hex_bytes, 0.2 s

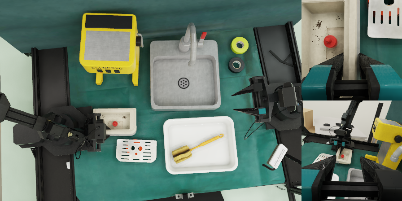R 282 914 162, -99 -2 -12, -12 -11 99, 42. L -176 1191 82, 62 78 5, 3 4 -100, 19. Camera 1218, 0 98 18, 100 0 0

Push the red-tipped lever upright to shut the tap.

8008008008008008006078028088008008077F8FFF
